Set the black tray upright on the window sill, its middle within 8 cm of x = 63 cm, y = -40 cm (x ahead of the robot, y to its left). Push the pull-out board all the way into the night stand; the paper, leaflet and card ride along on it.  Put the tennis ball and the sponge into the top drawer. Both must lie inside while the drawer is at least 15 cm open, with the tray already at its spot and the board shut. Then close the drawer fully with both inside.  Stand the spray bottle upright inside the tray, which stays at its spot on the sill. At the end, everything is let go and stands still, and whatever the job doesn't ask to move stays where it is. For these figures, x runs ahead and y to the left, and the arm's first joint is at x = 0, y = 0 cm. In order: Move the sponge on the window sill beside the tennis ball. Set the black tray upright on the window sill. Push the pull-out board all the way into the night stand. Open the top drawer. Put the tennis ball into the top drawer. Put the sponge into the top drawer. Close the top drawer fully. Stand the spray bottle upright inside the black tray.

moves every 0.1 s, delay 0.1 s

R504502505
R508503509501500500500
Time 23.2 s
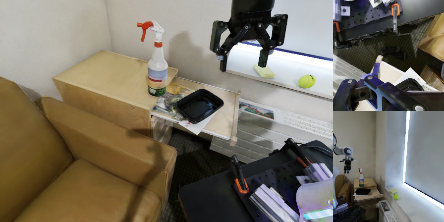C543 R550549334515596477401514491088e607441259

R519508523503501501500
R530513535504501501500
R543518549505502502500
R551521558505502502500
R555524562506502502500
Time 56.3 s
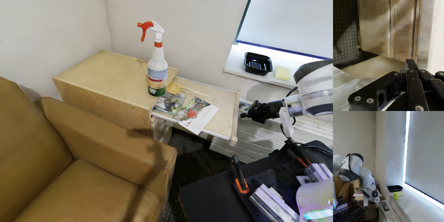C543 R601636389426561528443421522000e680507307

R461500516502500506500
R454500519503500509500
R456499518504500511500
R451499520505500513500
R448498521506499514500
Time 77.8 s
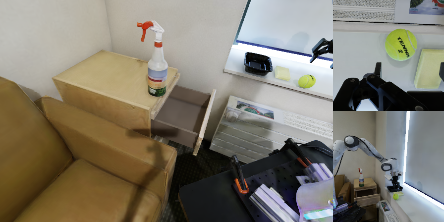C543 R685582421498599515407493535084e622461329

R499512491494501502500
R498512490494501502500
R497512490495500503500
R498508493496500502500
R499504496
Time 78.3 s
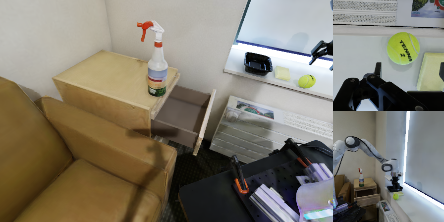C543 R685585420498599511407494536084e622462330

hold
R500498500
R500498500
hold
hold
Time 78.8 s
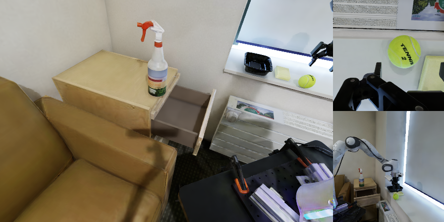C543 R685586419497599510407494536084e623463331

hold
R498499500
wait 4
R500508500
R500518502
R500532503
R501544505
R502550508
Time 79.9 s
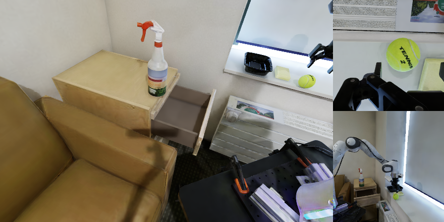C543 R684589419496600509407493536084e623464332

R503552510
R504544511
R506536512
R506522511503499499500
R506512510503499499500
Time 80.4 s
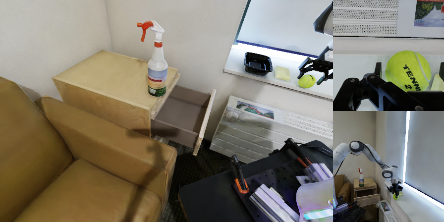C543 R683604419496600507407494537084e625471338

R506506509503499499500
R505503508503499499500
R505504507503499500500
R504504506
R504505504
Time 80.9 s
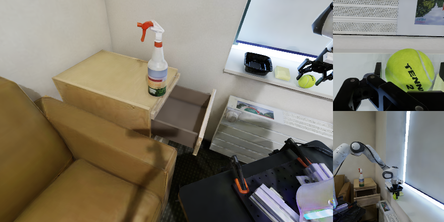C543 R683605421496600508407493536084e626473339

R503504503
R502503502
hold
hold
hold
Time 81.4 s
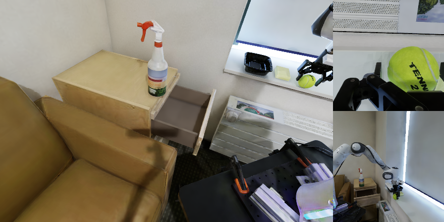C543 R685607422496599510407493536084e626474340

hold
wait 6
R499499499500501500460
R499499499500501500460
R499498499500500500460
R499498499500500500460
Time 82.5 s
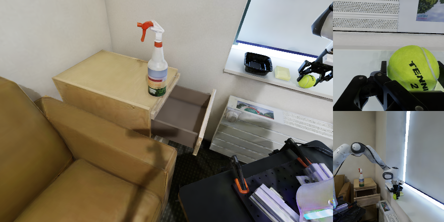C543 R685607422496599510407493536065e626474340

R499498499500500500460
R499499498500500500460
R499489498500500500460
R499479498500500500460
R499467498
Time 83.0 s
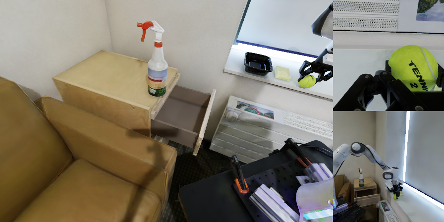C543 R685606422496599511407493536059e626474339

R498456497
R496457494
R495462492
R495476490497501500490
R495487489496501500490
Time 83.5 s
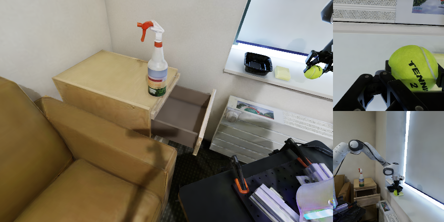C543 R686594425496599513407492535059e625469336

R495495489496501500490
R495498489496501500490
R496498490496501500490
R497498491496501500490
R497497493
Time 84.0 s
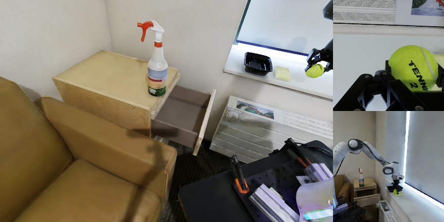C543 R685592423496599512407492535059e624468335

R498496495
R498497497
R499498498
hold
hold
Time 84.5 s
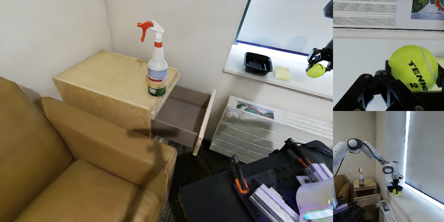C543 R684591422496599510407493536059e623467334

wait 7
R490501501
R479501500
R456501498
R437500496
R423499495
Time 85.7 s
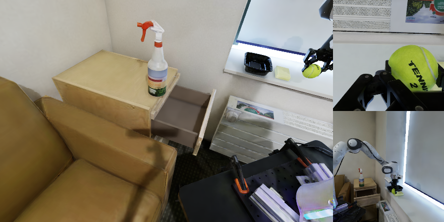C543 R677592422495600508407492536059e620465334

R417498492
R416497490502501498490
R418497488502501498490
R420497487502501498490
R421498486
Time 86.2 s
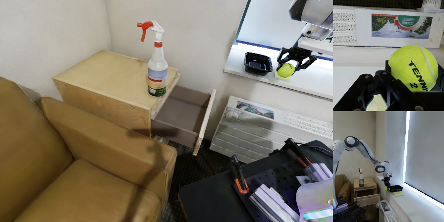C543 R645593421495600508407493535059e608459329

R422500486e480484479
R422502486e481487481
R422506485503501499490
R423508485503501500490
R423511484
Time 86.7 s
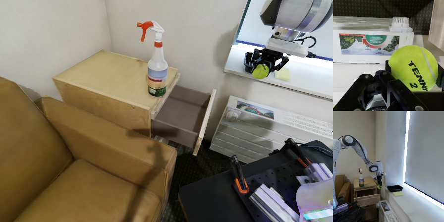C543 R614595416496600508407494535059e599455324

R423514484
R424517484
R425519483
R427523483
R428528484
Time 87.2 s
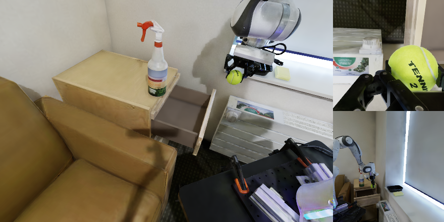C543 R583601409496600508407493535059e589455321

R429532484
R429535485
R429537486
R429538489
R434545493
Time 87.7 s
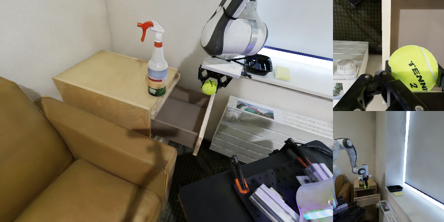C543 R555610399496600508406494535059e576459321

R438553497
R451564502502502500490
R462573505502503500490
R476579510502503500490
R486583512502503501490
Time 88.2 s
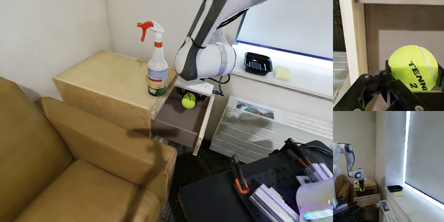C543 R535627392497600508406495534059e563472325

R492583514502502501490
R495582514502502502490
R496573515502502502490
R495565515502502502490
R494553514502502503490
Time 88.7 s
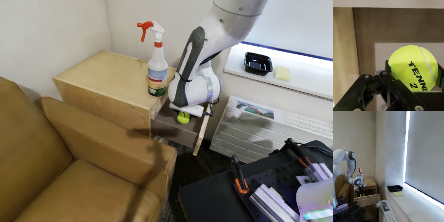C543 R534653392499600508406496535059e556491334

R493544513502502503490e502544517
R494531511502502503490
R495520511502502503490
R496513510501502502490
R496508509
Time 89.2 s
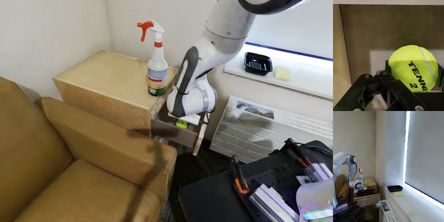C543 R533664394499600509406496535059e555502338

R497507507501501502521
R498507506501501502521
R499508504501501502521
R500506504501501501513
R500505502
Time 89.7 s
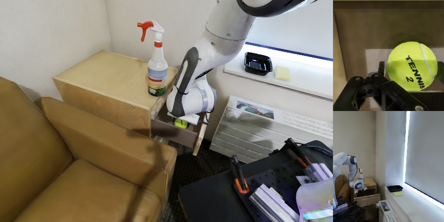C543 R533665395497599510407494536078e556504339

R499502501
hold
hold
hold
hold
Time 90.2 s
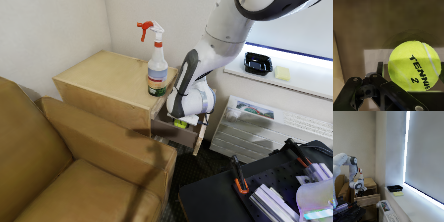C543 R532666396497599510407493536079e556504339

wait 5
R502485499
R503472499
R504447498
R507425495
R509408491
R512399486496500499500
R523399485496500499500
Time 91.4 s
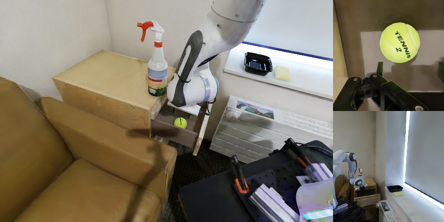C543 R531649400496599514407491536079e558492335

R533402485496500499500
R552416489496500499500
R567428493495499499500
R579443498495499499500
R585453503496498500500
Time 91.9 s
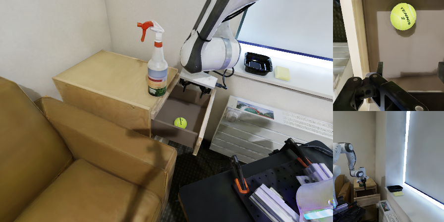C543 R543618403497599514408492538079e568467325

R587459506496498500505
R586462507496497500505
R583464508497497500505
R580464510497497501500
R579466511498497501500
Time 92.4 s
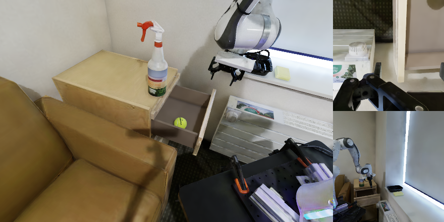C543 R575604410498599513408493539085e584458323

R579468513498497501500
R579472516498497501500
R578475521499497500500
R578479526
R578483529500498500500
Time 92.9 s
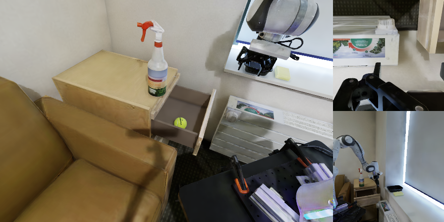C543 R606594418499599514408494539085e596454322

R578489532500498500500
R579495535500499499500
R579502539501499499500
R578506542501499499500
R577508543501499500500
